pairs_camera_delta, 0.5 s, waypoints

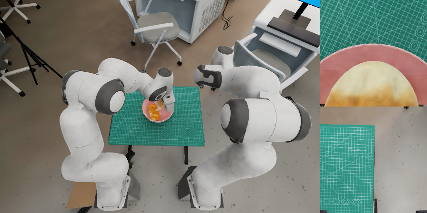R 284 -115 1077, -1 48 88, 100 0 1, 78. L 23 -30 1163, 0 49 87, 37 81 -46, 64. Camera 1137, 1 -49 -87

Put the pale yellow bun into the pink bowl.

R: position x=+0 y=+0 z=+0 rotation rx=+0.0 ry=+0.0 rz=+0.0 | L: position x=+1 y=+19 z=+37 rotation rx=+0.2 ry=-0.1 rz=-0.1 grip=-4
